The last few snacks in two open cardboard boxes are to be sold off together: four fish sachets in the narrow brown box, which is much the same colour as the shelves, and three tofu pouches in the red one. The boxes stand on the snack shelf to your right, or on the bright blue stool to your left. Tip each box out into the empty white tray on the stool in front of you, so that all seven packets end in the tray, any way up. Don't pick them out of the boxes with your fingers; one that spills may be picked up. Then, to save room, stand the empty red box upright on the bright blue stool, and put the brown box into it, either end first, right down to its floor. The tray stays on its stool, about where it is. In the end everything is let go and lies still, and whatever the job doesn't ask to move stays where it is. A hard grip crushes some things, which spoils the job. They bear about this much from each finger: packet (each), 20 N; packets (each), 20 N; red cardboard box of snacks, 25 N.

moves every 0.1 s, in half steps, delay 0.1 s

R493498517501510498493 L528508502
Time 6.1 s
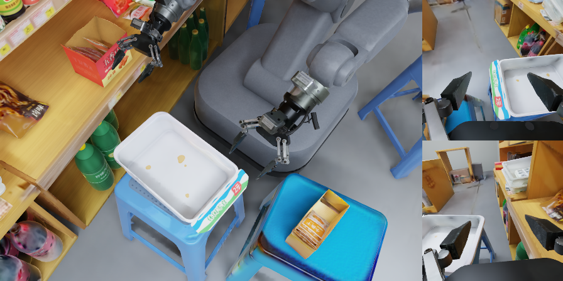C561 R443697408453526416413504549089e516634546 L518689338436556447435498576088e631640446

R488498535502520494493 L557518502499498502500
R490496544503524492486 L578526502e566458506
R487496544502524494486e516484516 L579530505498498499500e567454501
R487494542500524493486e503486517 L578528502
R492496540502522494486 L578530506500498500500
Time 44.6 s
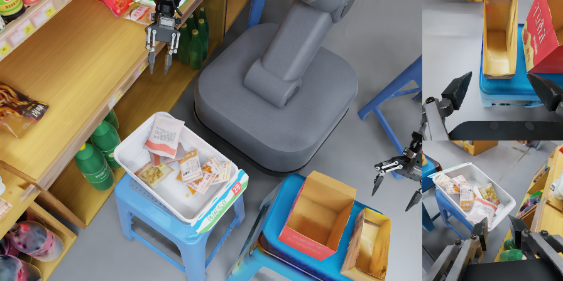C561 R467692408490563423404473490036e515634547 L618722327463571440413495548087e664609441

L498512506
L497506505
L497502501
L496502502
L496502502
L496502502
hold
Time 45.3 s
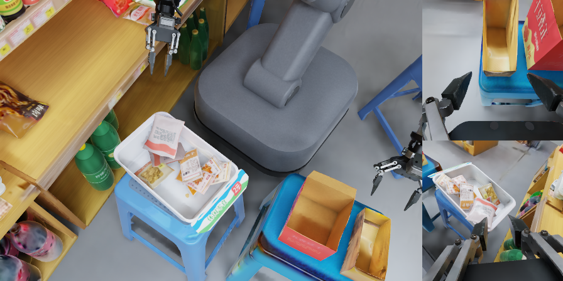C561 R467692408490563423404473490036e515634547 L618724328463571440413495548087e664610442

hold
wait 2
L490520483501498498500
L481538468
L474548456
L478550454
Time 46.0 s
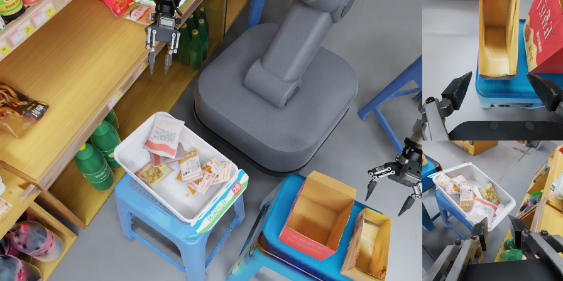C561 R467692408490563423404473490036e515634547 L615729325464572441412495548087e661615438

L483542460
L488532468
L494524477499500497493
L495518482499500497493
L498510489500500500460
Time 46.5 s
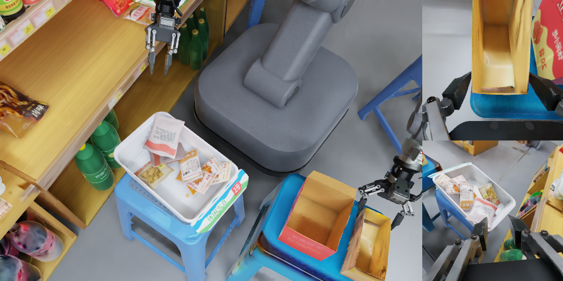C561 R467692408490563423404473490036e515634547 L611737317464572441412496548086e656623431

L502504494500500500460
L504500498500500500460
L503498499500500500460
L503498499500500500460
L501498498500500500460
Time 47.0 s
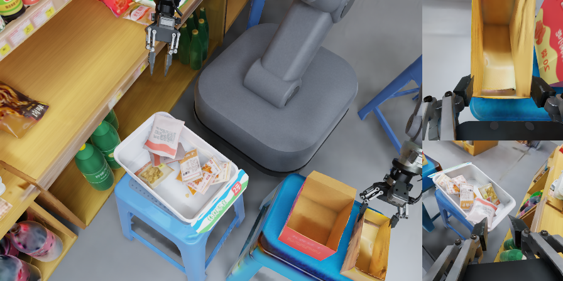C561 R467692408490563423404473490036e515634547 L611738316464572440412496548071e655624430

L501480498
L499460497
L499446490
L499442487
L499442487
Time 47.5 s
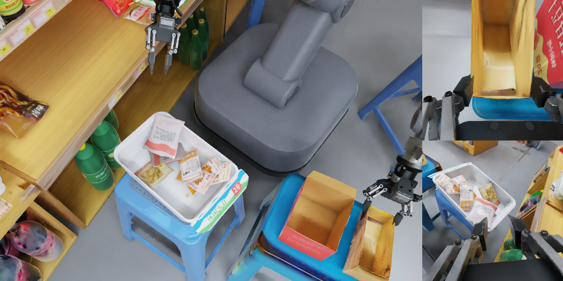C561 R467692408490563423404473490036e515634547 L611732316464572441412495548071e658620431

L499444487
L497464491
L499484494
L501496498
L501498498
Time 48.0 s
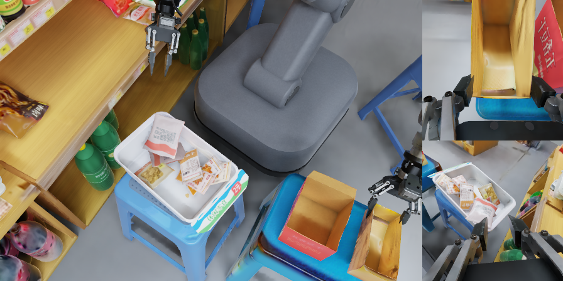C561 R467692408490563423404473490036e515634547 L610724314464572441412495548071e661616432

L502496497
L501498498
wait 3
L498486492496508492490
L498474484492514487490
L494460477488522482490
L492454476486526478490
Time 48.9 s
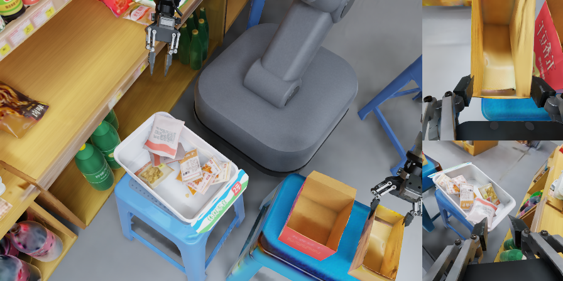C561 R467692408490563423404473490036e515634547 L610720312464572440416503554071e663614430

L491450474484528477490
L490450476484528477490
L490452479485528476490
L487452479485528476490
L485452483486528478490
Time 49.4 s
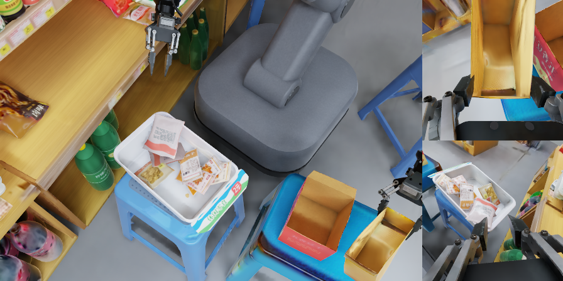C561 R467692408490563423404473490036e515634547 L609709307465571439432525569071e668605423

L485454483486528478490
L484456484487528477490
L483456486487528477490
L483458489486528478490
L482458491484528477490
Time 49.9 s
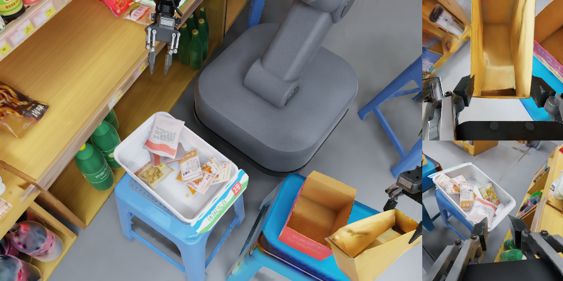C561 R467692408490563423404473490036e515634547 L604697302464571439461548579071e672593414

L481460492485528476490
L478460493487528477490
L479462495487528477490
L478466497487528477490
L477468499487528477490
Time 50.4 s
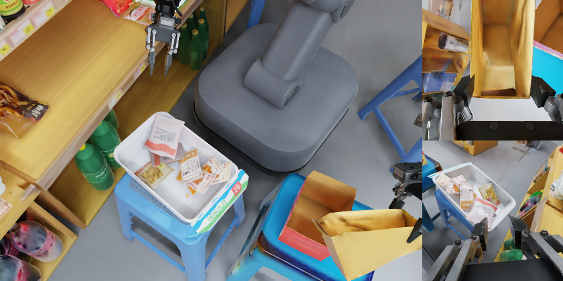C561 R467692408490563423404473490036e515634547 L600688300464570439490563577071e674584408

L477468499488528475490
L477470502488528475490
L474470502488528478490e501480491
L475472505488528478490
L473472504487528477490
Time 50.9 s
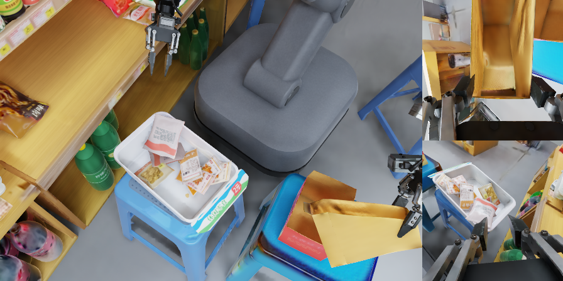C561 R467692408490563423404473490036e515634547 L594680301464571440526570567071e674576404

L471474507487528477490
L473476508487526477490
L473478508488526475490
L473478508488528475490
L473478508487528477490
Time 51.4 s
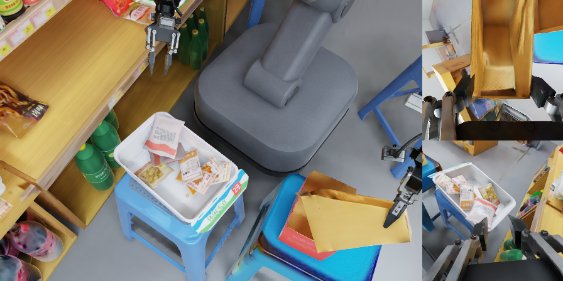C561 R467692408490563423404473490036e515634547 L587674303465572440556567548071e673572401

L473482511487526477490
L472484513487526477490
L472482513487528477490
L475482512488528475490
L473484511488526475490
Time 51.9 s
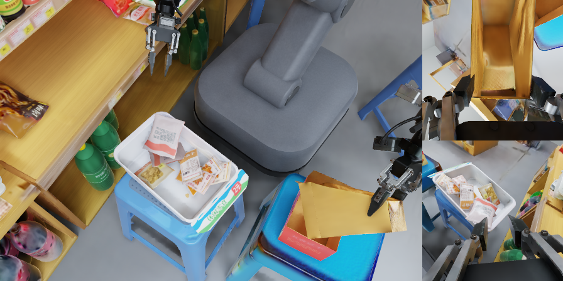C561 R467692408490563423404473490036e515634547 L581670305466572439579557523071e673568398

L473484511485526476490
L474486514485526476490
L476486515488526475490
L472486513487526477490
L474486509485526476490
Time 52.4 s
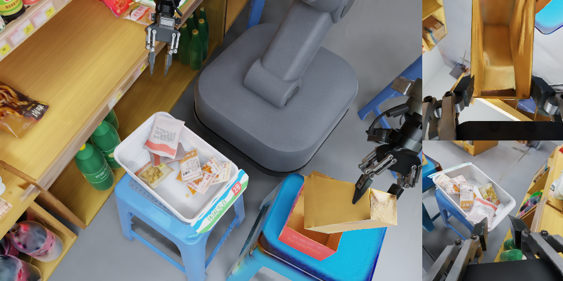C561 R467692408490563423404473490036e515634547 L576666308468572438592538497071e671566394

L477490513486526474490
L475490512486524474490
L477492513486524474490
L477494513487524477490e493506486
L481498511489520481490e495508489
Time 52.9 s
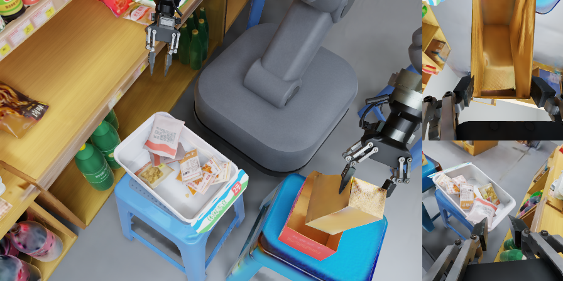C561 R467692408490563423404473490036e515634547 L570664311471571435595513472071e669566389

L484500509493516486490
L488506507495512489490
L492510504495508489490
L496516507495508489490
L496514507497508491490
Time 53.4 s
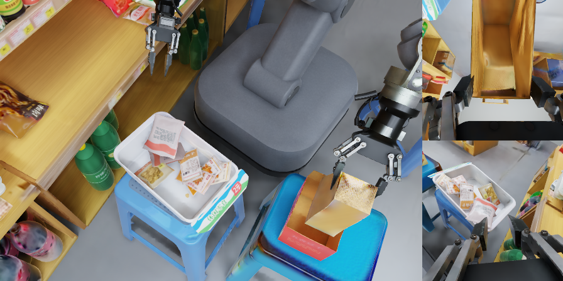C561 R467692408490563423404473490036e515634547 L567664312471570434592500460071e668566386

L499510504499504494490
L502504501
L503504499
L503504499
L503504499
L504502501
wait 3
L505530503
L507560507
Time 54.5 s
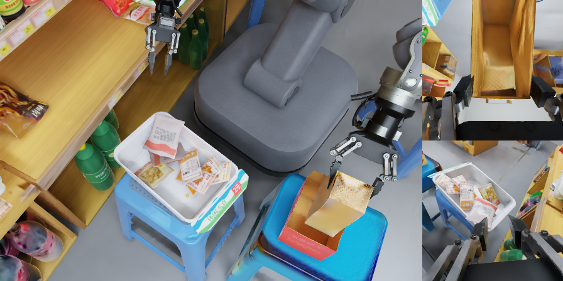C561 R467692408490563423404473490036e515634547 L567666313472569434591497458071e666566382

L506580509
L505582503504500498490
L503564499
L504564498
L499570497504500498490
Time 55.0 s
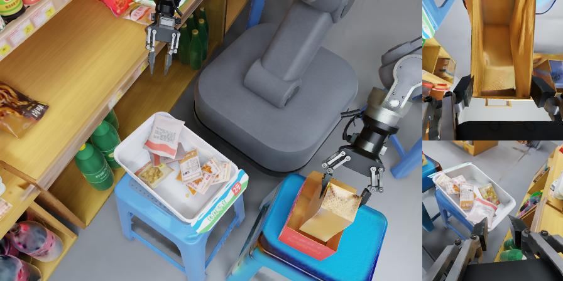C561 R467692408490563423404473490036e515634547 L567683313472570434591497458071e657567370

L503566499505502496490
L503562495504502498490e438502442
L503570495504500498490e422504433
L501552491
L502544494502500497490
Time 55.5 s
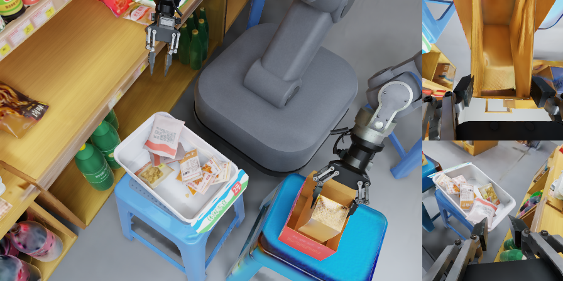C561 R467692408490563423404473490036e515634547 L567699313472573437591498458071e643568356

L502546497
L496538495504500498490
L497528493e461506476
L496512495500502500518e472500484
L498504496498502499518
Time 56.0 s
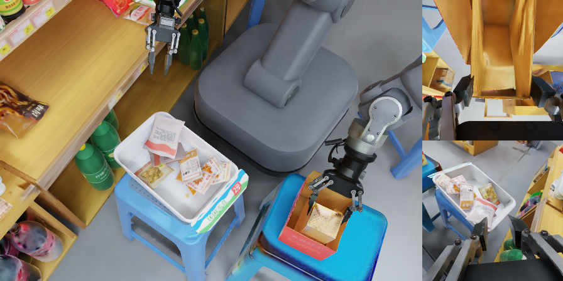C561 R467692408490563423404473490036e515634547 L567708313474575439591497458071e634571350

L499500497500500500516
L497498498500500500507
hold
hold
hold
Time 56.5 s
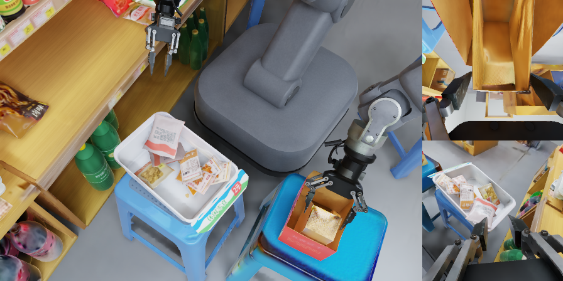C561 R467692408490563423404473490036e515634547 L567708312474575439590496457087e635570350

hold
L507474514
L516450530
L520424545
L517406550
L510406543
L504414534
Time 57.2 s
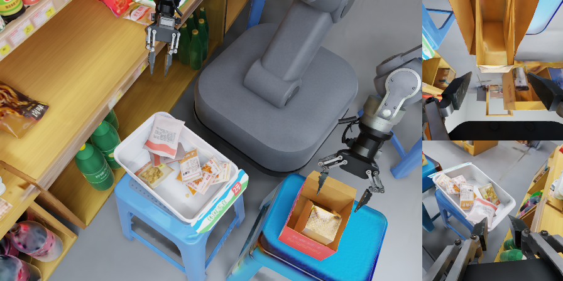C561 R467692408490563423404473490036e515634547 L572695319475575439590495457087e650565362

L498448518
L492474502
L495494497
hold
hold
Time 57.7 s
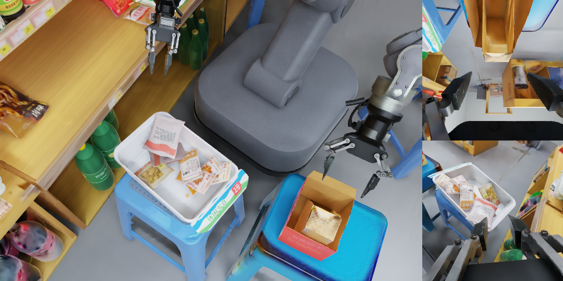C561 R467692408490563423404473490036e515634547 L573685324474575439590496457087e665569380

hold
hold
hold
hold
hold
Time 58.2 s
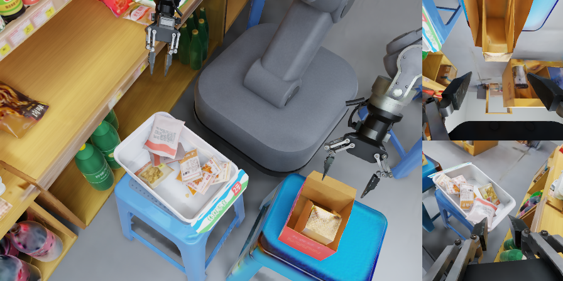C561 R467692408490563423404473490036e515634547 L572684323474575439590496457087e665569380

hold
hold
hold
hold
hold
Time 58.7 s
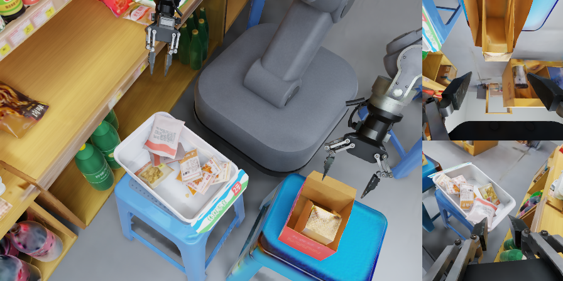C561 R467692408490563423404473490036e515634547 L573684323474575439590496457087e665569380

done
